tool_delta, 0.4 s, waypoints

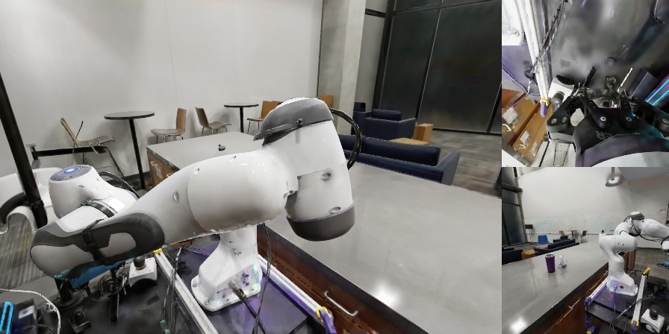R -401 495 494, -14 98 16, -69 2 -73, 57. Camera 618, -1 34 94, 100 2 0

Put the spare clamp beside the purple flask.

R493555529497501495501
